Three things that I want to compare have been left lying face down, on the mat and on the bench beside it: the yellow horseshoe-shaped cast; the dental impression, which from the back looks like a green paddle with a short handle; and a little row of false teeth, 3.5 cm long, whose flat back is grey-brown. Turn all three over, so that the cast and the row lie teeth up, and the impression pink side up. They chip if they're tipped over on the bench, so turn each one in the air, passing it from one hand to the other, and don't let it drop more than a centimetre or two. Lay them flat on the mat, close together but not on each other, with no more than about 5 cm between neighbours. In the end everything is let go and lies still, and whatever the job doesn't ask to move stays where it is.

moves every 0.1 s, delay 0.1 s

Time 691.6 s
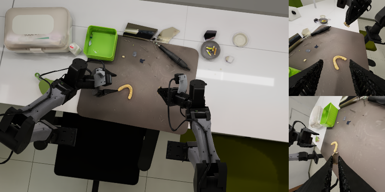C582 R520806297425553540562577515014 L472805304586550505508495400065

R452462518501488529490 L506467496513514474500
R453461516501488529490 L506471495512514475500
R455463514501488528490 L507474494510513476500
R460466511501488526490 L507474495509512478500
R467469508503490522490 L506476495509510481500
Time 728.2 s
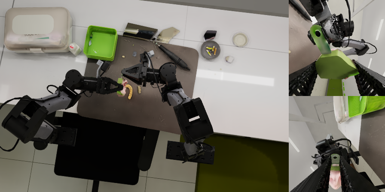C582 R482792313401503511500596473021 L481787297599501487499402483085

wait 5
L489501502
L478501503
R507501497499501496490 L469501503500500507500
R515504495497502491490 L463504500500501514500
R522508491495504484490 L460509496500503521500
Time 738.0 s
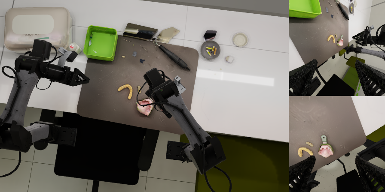C582 R523804283502600497566497425093 L441785305576565489560425474093

hold
hold
hold
hold
hold
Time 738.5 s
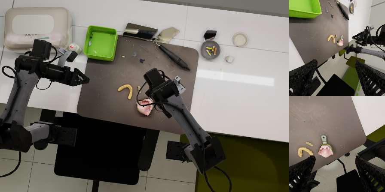C582 R523804283502600497566497425093 L441785305576565489560425474093

done
